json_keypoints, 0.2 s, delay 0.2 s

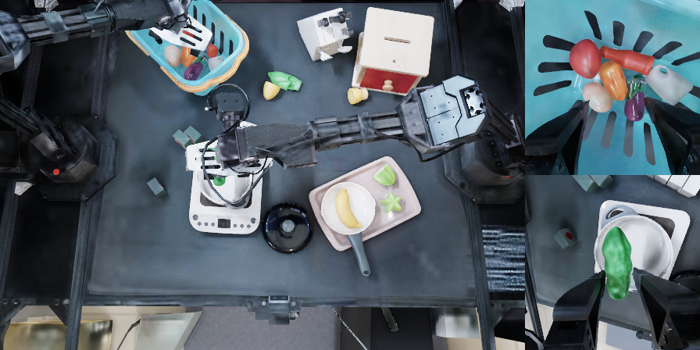R -63 120 151, 12 29 -95, 12 -95 -27, 29. L 248 216 96, 32 -2 -95, -41 -90 -12, 61. Camera -314 27 1000, 27 1 -96, 1 -100 -1
{"right": {"points": [-78.3, 85.8, 265.3, -66.3, 144.0, 158.1, -60.5, 96.8, 144.5]}, "left": {"points": [210.4, 218.0, 209.9, 231.7, 179.0, 91.2, 265.0, 252.7, 100.9]}}

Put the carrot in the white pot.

{"right": {"points": [-84.5, 90.7, 253.8, -70.6, 135.7, 142.9, -68.3, 116.6, 137.3]}, "left": {"points": [210.4, 218.0, 209.7, 231.5, 178.8, 91.0, 265.0, 252.8, 100.7]}}
